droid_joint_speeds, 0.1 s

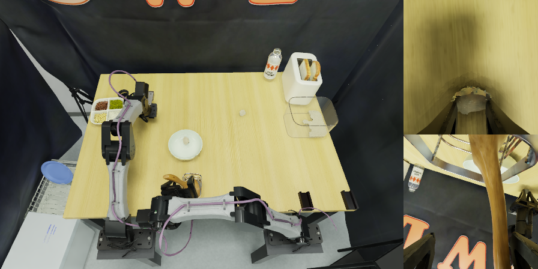R joints 87 137 121 -92 64 -91, 173 95 165, 89 -19 -42, 5 95 -32, 65. L joints -4 144 118 -37 0 0, 586 278 21, 45 -3 -89, -6 -100 0, 23. Camera -161 42 1002, 53 -2 -85, -3 -100 1

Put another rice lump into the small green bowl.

[0.02, -0.01, 0.01, -0.01, -0.01, -0.01, 0.25, -0.08, -0.34, -0.04, -0.43, 0.00, 0.02, 1.00]
